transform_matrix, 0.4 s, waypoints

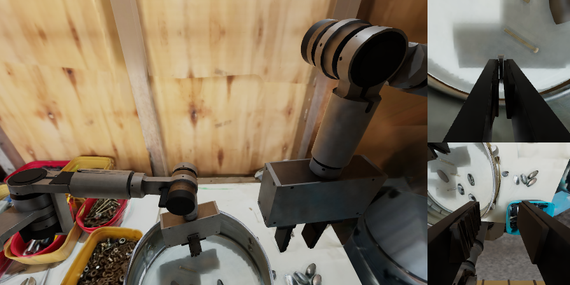R 450 -136 300, 1 1 -100, 12 -99 -1, 41. L 563 64 52, 0 0 -100, -29 96 0, 6. Base. Camera 253 2 638, 82 1 -57, 0 -100 -1
right matrix: 0.992 0.124 0.013 0.450 0.124 -0.992 0.008 -0.136 0.014 -0.006 -1.000 0.300; gripper: 0.041
left matrix: -0.957 -0.290 0.002 0.563 -0.290 0.957 -0.002 0.064 -0.001 -0.002 -1.000 0.052; gripper: 0.006
base: 0.000 0.000 0.000

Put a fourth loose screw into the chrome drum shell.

right matrix: 0.992 0.122 0.013 0.449 0.122 -0.992 0.008 -0.136 0.014 -0.006 -1.000 0.300
left matrix: -0.964 -0.267 -0.003 0.555 -0.267 0.964 -0.004 0.055 0.004 -0.003 -1.000 0.026; gripper: 0.000
base: 0.000 0.000 -0.001
